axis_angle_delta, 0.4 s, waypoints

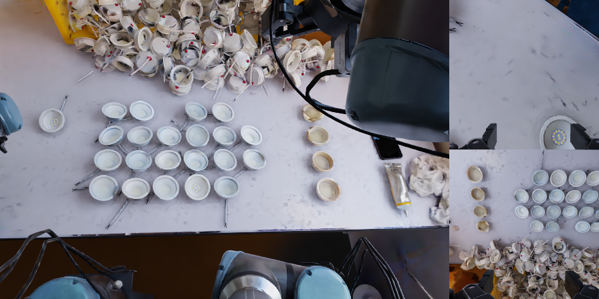R 350 -160 527, 45 1 -89, 0 100 1, 87. L 358 534 87, 1 0 -100, -58 82 0, 88. Camera 1 3 861, 44 -10 -89, -5 -100 8

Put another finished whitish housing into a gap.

right position: 0.0 0.0 0.0; rotation: -0.79 -0.22 0.57 0.1; gripper: 8.7
left position: 0.4 6.3 -0.3; rotation: -0.39 0.63 -0.67 0.3
